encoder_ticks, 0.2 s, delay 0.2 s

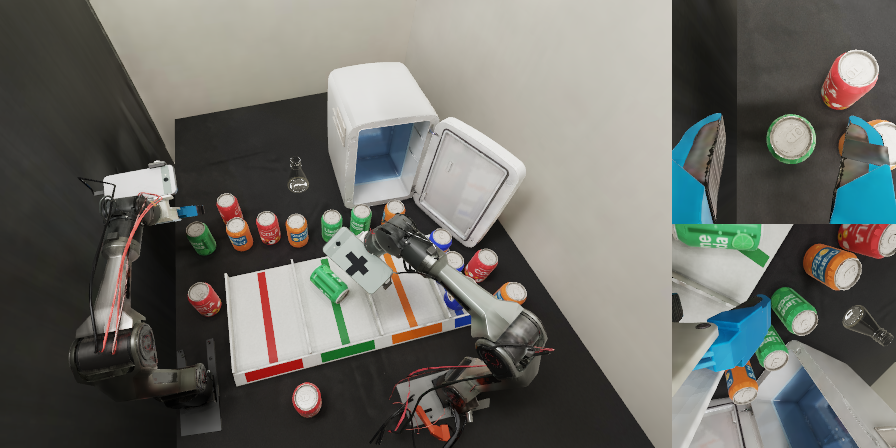R joints 23 87 -81 -1 63 39, 319 -78 158, 36 26 -90, 57 70 43, 81. L joints 85 83 -77 1 53 137, 421 398 205, 57 13 -81, 20 -98 -2, 74. Camera -131 -11 971, 56 -2 -83, -1 -100 2
2310,3033,1129,2039,2766,2487,81,3011,2989,1174,2056,2655,3605,74

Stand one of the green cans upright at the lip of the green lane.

2333,3014,1149,2015,2764,2403,81,3014,2988,1167,2055,2636,3618,74
